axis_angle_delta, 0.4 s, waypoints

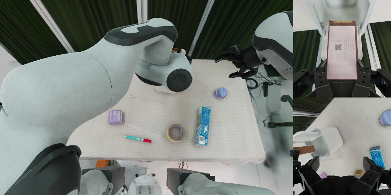R 485 -311 312, 17 40 -90, -51 -75 -43, 85. L 565 -112 283, 76 -9 -65, 12 99 0, 53. Camera 112 0 865, 38 1 -92, 3 -100 0

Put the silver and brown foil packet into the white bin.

right position: 0.0 0.0 0.0; rotation: -0.25 -0.95 0.18 0.1
left position: -0.9 0.0 -6.2; rotation: 0.05 0.85 -0.52 0.1; gripper: 5.3
